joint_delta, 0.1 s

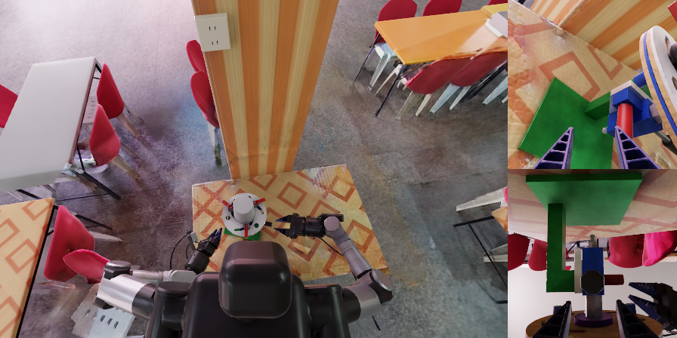R joints -15 -51 26 -87 -118 54 -3, 341 -124 169, 19 83 -52, -97 22 -1, 39. L joints -26 70 -91 -127 -63 61 -74, 315 166 181, 88 -32 -36, 2 -72 69, 37. Camera 37 -32 1314, 48 2 -88, 0 -100 -2

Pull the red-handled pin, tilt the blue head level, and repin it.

R500500500500500500500501 L514457493539457522500501
